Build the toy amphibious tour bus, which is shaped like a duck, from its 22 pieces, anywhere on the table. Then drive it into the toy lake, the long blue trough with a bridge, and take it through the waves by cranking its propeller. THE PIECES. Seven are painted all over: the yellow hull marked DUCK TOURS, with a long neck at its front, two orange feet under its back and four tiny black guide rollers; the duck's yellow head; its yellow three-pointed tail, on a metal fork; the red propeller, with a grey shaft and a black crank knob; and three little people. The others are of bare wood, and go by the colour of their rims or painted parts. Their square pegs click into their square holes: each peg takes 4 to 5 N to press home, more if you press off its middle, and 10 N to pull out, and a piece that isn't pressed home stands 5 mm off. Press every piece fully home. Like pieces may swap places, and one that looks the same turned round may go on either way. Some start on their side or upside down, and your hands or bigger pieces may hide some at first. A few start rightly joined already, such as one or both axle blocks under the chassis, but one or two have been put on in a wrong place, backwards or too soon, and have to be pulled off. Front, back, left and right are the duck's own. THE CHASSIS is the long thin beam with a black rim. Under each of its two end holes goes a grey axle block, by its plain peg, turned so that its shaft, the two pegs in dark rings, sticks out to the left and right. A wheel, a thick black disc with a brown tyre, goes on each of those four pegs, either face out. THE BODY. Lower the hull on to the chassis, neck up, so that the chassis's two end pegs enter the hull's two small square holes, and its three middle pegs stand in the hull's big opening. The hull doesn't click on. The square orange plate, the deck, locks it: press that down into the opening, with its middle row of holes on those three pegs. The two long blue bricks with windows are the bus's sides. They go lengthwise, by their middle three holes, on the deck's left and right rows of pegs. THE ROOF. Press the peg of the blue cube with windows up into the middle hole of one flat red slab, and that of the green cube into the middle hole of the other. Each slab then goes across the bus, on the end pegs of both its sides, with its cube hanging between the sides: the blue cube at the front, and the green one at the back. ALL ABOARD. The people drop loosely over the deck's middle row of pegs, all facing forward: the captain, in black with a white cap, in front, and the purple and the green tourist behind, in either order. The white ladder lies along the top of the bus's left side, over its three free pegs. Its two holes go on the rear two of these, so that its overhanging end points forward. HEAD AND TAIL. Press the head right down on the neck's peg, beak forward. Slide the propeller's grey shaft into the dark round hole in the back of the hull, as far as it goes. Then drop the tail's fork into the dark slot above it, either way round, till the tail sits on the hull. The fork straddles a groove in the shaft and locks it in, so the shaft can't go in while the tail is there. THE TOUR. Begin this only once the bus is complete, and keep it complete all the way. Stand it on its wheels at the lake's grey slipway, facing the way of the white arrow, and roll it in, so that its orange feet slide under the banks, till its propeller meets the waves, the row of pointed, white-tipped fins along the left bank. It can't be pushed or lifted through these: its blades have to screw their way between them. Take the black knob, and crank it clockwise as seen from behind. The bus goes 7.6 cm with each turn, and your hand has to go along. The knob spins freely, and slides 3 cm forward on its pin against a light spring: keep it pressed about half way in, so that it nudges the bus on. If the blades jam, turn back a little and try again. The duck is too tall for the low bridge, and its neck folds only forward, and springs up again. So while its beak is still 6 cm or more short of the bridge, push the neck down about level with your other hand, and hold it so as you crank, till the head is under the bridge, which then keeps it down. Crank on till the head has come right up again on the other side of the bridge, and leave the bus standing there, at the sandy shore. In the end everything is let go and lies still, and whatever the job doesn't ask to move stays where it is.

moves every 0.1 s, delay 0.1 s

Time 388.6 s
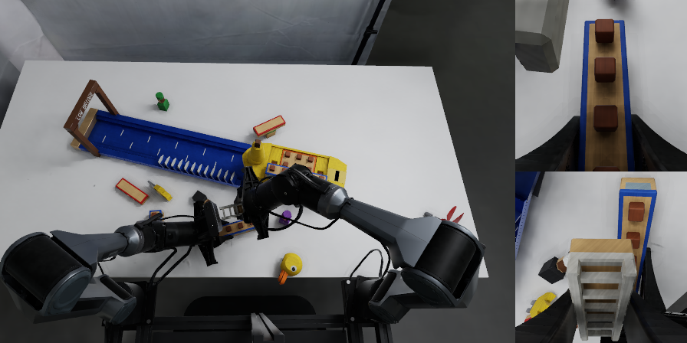C568 R496681299455589502524514404031 L487707292567571521531500405031

R515524492496498491490 L470532486495500517490
R515524492496498492490 L470532486495500517490
R515524492496498492490 L470532486495500517490
R515523493496498492490 L470532486495500517490
R514522493496498492490 L470532486495500517490
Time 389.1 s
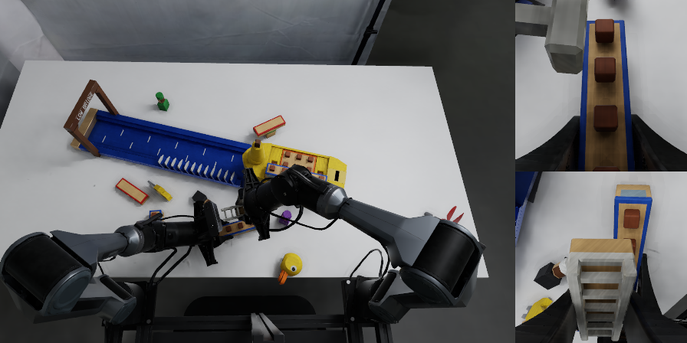C568 R497683299457590501524513404031 L487707292567571521531500405031

R514522493496499492490 L470532486495500517490
R514522493496499492490 L470532486495500517490
R514522493496498492490 L470532486495500517490
R514522493496498492490 L470532486495500517490
R514522493496498492490 L470532486495500517490
R513522494496498492490 L470532486495500517490
R513522494496498492490 L470532486495500517490
R513522494496498492490 L470532486495500517490
R513521494496499493490 L470532486495500517490
R513521494496499493490 L470532486495500517490
R512517495497499494490 L470532486495500517490
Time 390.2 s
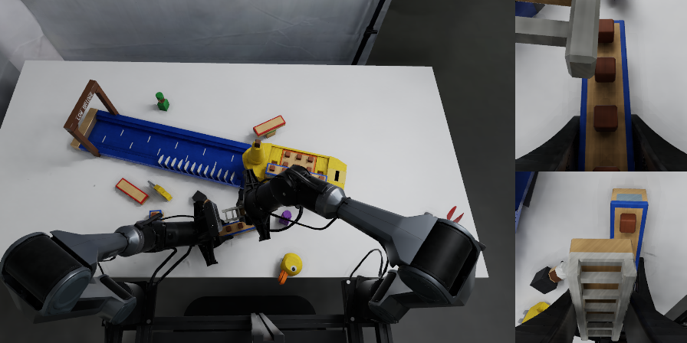C568 R497684298458591500525511404031 L487707292567571521531499405031

R511515495498499494490 L470532486495500517490
R510515495498499494490 L470532486495500517490
R510515495497499495490 L470532486495500517490
R510515495497499495490 L470532486495500517490
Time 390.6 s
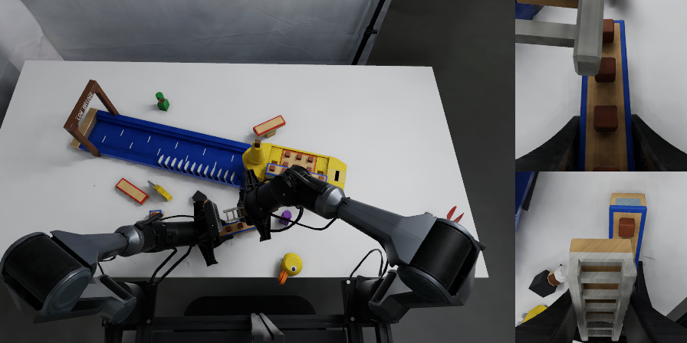C568 R498684298459591500525511404031 L487707292567571521531499405031

R510515495497499495490 L470532486495500517490
R513513496497499495490 L480522492497500511490
R517511497497499495490 L489511498499500506490
R519510498497499495490 L495504502500500502490
R523502502499499496490 L499502501500500500490
R526495505500499498490 L502499501500500499490
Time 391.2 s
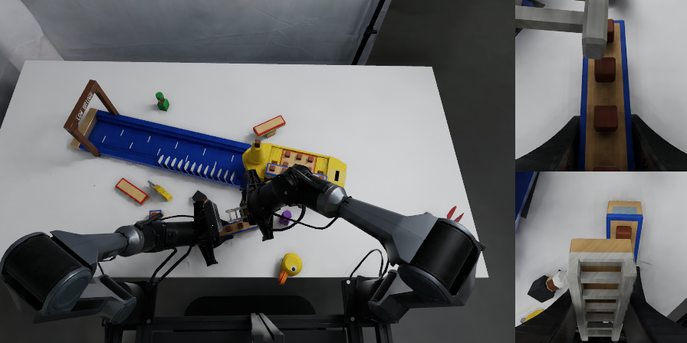C568 R499685299460592499525510404031 L487707292567571521531499405031

R520486513502500500490 L501499501500500499517
R512480518504501503490 L500500501500499499517
R506481517504502503490 L500500501500499499514
R503479521505503504490 L499498501
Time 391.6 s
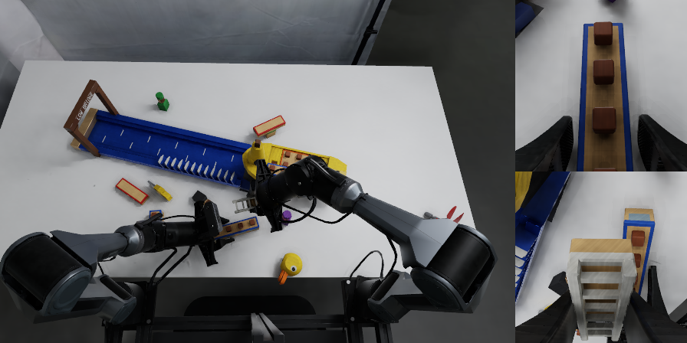C568 R503678304457590504523515404031 L487707292567571521530500405046

R502478524505504505490 L498495500
R502475528506505505490 L498492500498499501500
R504475530506505505490 L497489500
R506476532505506505490 L497487502
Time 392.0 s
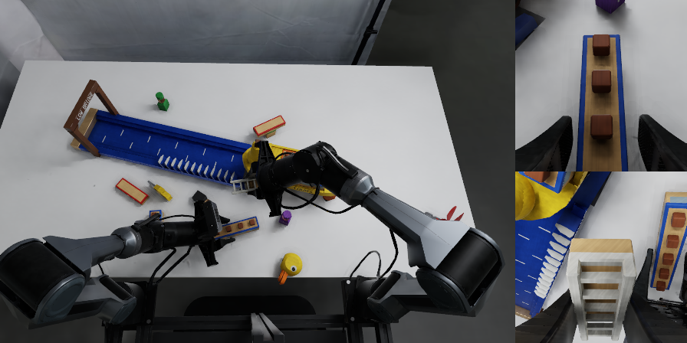C568 R502670311451586511518523404031 L488704292569569521530499405047

R508478532505507505490 L496485504
R512475539505509505490 L498477508503498501500
R516473546506510506490 L499469512506497499500
R520478546505511505490 L501464517509497497500
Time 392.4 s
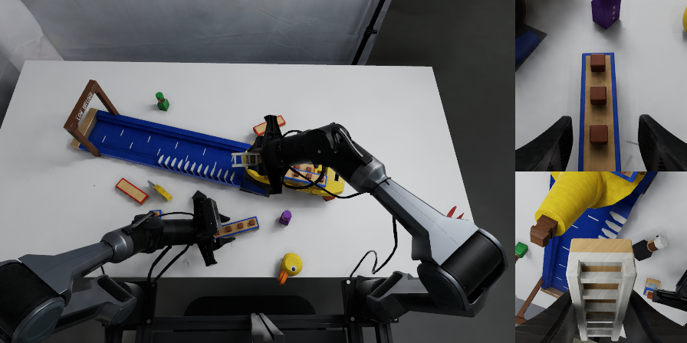C568 R503657324444579525505533406031 L489697292570569521529500404047

R521487542503510503490 L503463520511496495500
R521494538501509502490 L503463522512496495500
R514501525500506501490 L501475518509496497500
R517504524499506500490 L500473517509495496500
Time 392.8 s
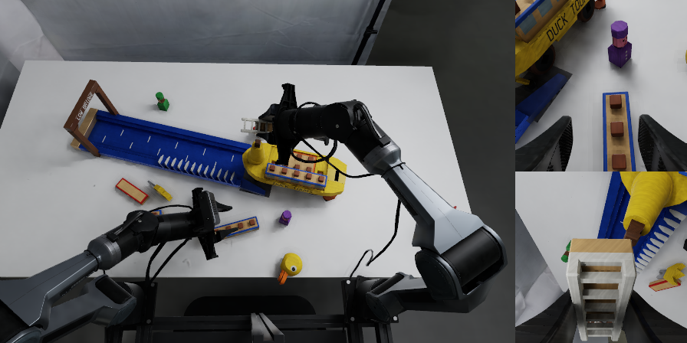C568 R508649338443573536491539408031 L491684296574561529530509405047

R520505528499507500490 L500468517511495495500
R525504534499509501490 L501460520513495493500
R520507525499506500490 L500470517510495495500
R521510524498506500490 L499469516510495495500
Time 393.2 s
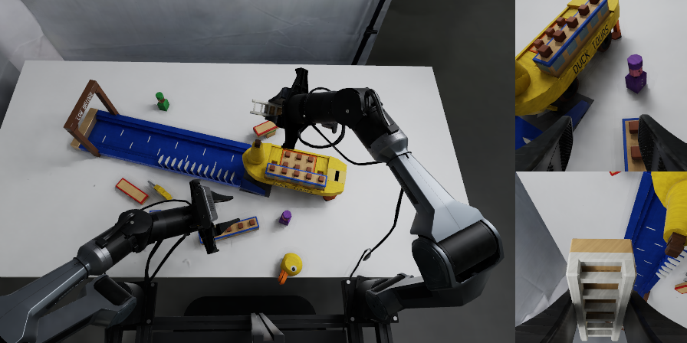C568 R514646347444571542483540410031 L492674299577552536532517407047

R524513527497507500490 L497465516511494494500
R530514532497509500490 L498457517513494493500
R523514523497506499490 L498467514510494495500
R524517521496506499490 L496467513509494494500
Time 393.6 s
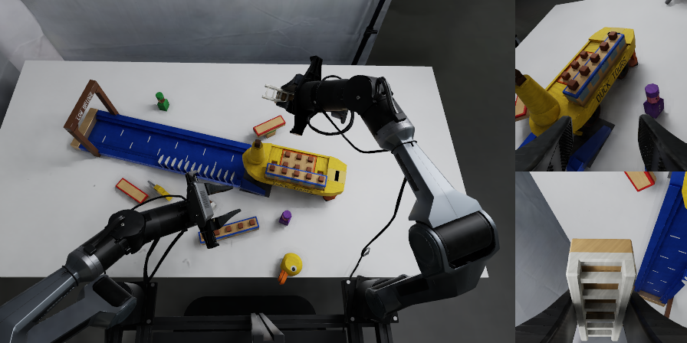C568 R521646356446570547474539412031 L493663302580542543535526410047

R527521522496507500490 L495463511510494494500
R532524526495508500490 L494456512512494492500
R525522520496506499490 L494466511509494494500
R526523519495506499490 L492466509509494494500
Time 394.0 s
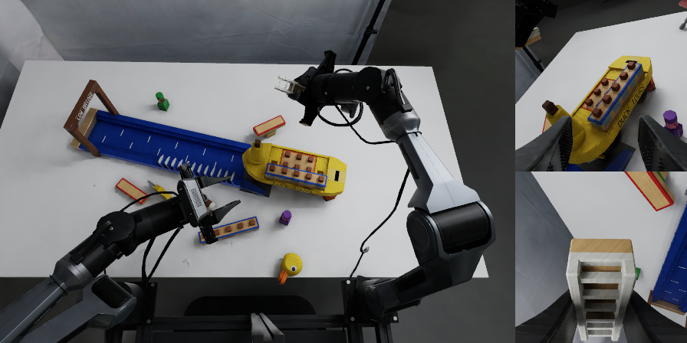C568 R527648362449571549467537413031 L492653303581532549538533414047

R528526519494507499490 L490463509510493494500
R532530521493508500490 L489456508511492492500
R526527515494506500490 L491466508508493494500
R526530512493506500490 L490466506508494494500
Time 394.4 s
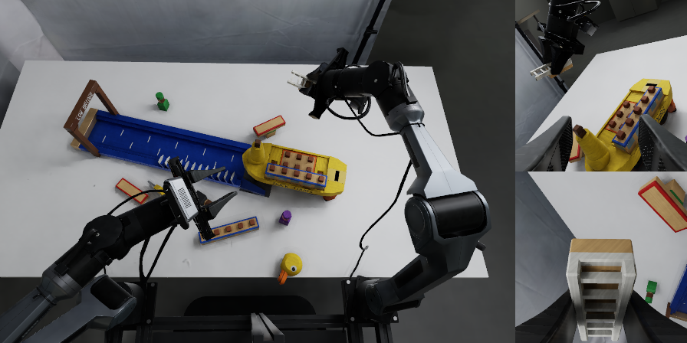C568 R536653370453572551460534415031 L490640304581519555545541420047

R527533511493506500490 L488463504508494493500
R531537513492507500490 L486456503510493491500
R525531510493505500490 L488467505508493493500
R525533508493505500490 L486467503507493493500
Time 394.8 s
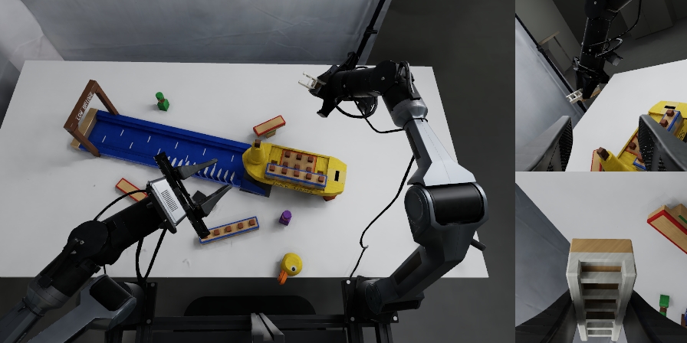C568 R544660374456575550453528416031 L488628303581507559550545426047

R526536507492505500490 L484465501508493493500
R529541507491506500490 L482458498509493492500
R524535504492504500490 L486468500506494494500
R522537501491504500490 L484469499506494493500
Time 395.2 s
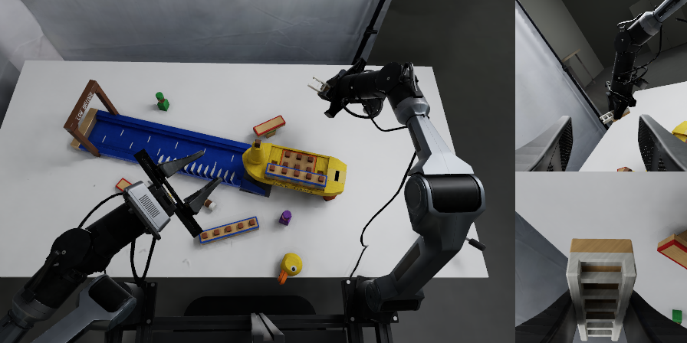C568 R550667376458577548448524418031 L485618302578497562555549433047

R523540499490504500490 L482468497506493492500
R525546497489505501490 L479462495508493491500
R519538496491504501490 L483472499505494494500
R516539492490503501490 L482472497504494493500
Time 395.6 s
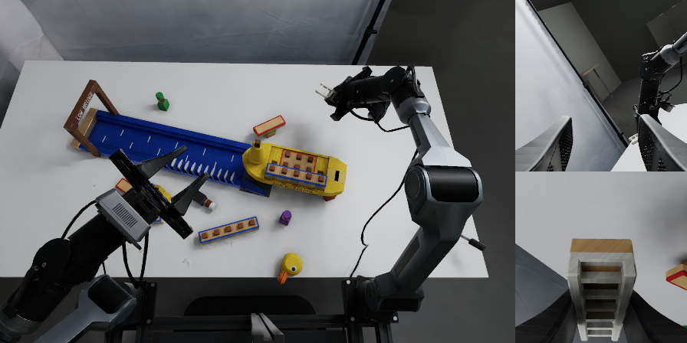C568 R558677378461580544443517419031 L480606298575483564562550440047

R516544489489503501490 L478470495505493492500
R517550487487503501490 L475465492507492491500
R514542488489502501490 L480474496504493493500
R511539488491502501490 L479474494504494493500
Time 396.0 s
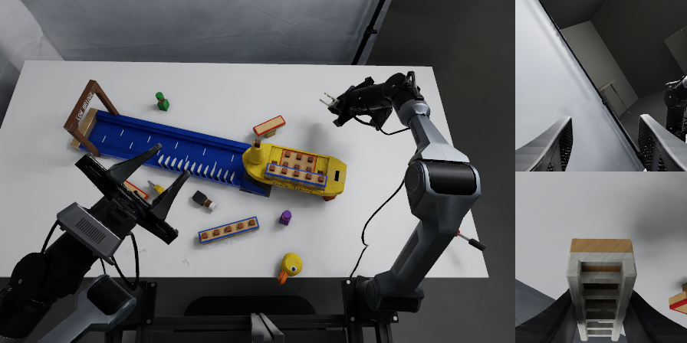C568 R562686377461583539440509421031 L474595294570472565569550447047

R507538487491501501490 L476474493504494492500
R507541487491501501490 L472469489505493491500
R507534489493501500490 L478476493503494493500
R506528491495501499490 L476477493503493493500
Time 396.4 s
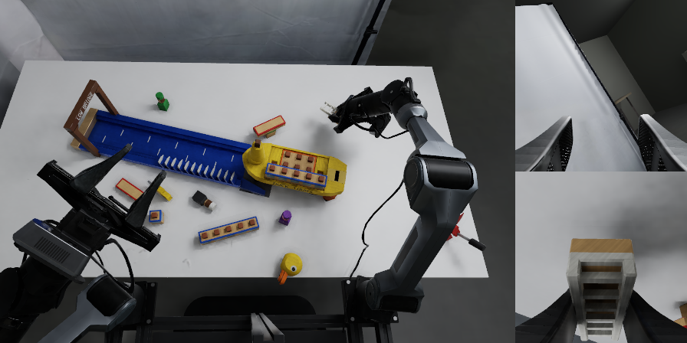C568 R563694375460585534439503421031 L468586289566462565574548454047

R505524493497501499490 L473478492503493492500
R505524494497500500490 L469473488504493490500
R504522494497500500490 L476480492502494492500
R504519494497500500490 L474481493501494491500
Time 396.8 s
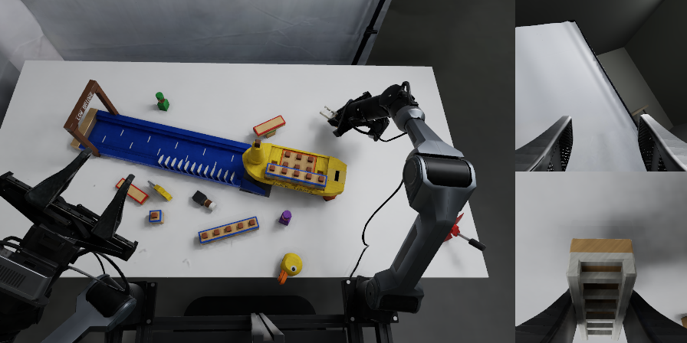C568 R564698374461586533439503421031 L460579284559452565580545460047

R504516494497501499490 L470481491501493490500
R504515494497500499490 L464477489502492489500
R504515493496500499490 L472483493501493492500
R504514493496500499490 L470485494500493491500
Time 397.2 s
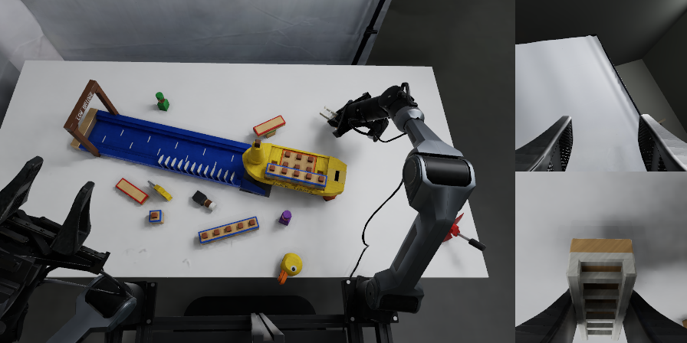C568 R564699374461586534439503421031 L453573279553445565585540465047

R504514493496500500490 L467486494499493490500
R504514493497500500490 L460483491499492488500
R504513493497500499490 L470488495499494490500
R504513493497500499490 L467492501496492490500
